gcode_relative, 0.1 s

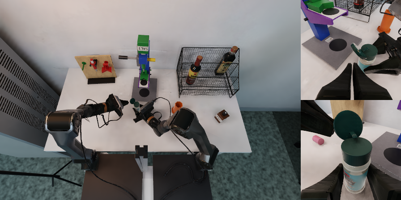R 303 64 55, 72 60 -35, 65 -76 1, 38. L 310 126 109, 44 -75 -49, -87 -49 -3, 0. Camera -110 0 965, 46 -2 -89, 0 -100 2

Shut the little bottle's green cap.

T1 G91 G1 X0.0 Y0.0 Z0.0 A0.0 B0.0 C0.0 S21.2
